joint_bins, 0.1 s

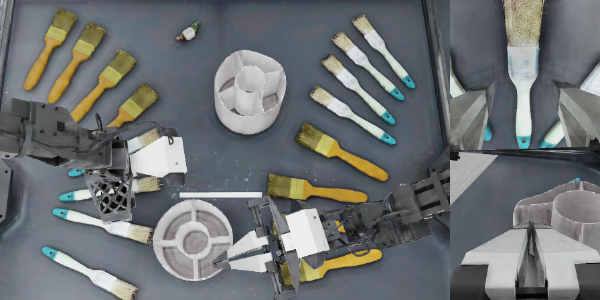R joints 13 23 47 0 -64 -1, -119 1 112, -25 96 -13, 97 26 0, 0. L joints 3 6 39 2 50 -7, 17 185 38, -1 9 -100, -99 -17 0, 47. Camera -148 -4 822, 28 0 -96, -1 -100 0

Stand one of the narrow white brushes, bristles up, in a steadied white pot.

128 128 128 128 128 128 0 128 128 128 128 128 128 198
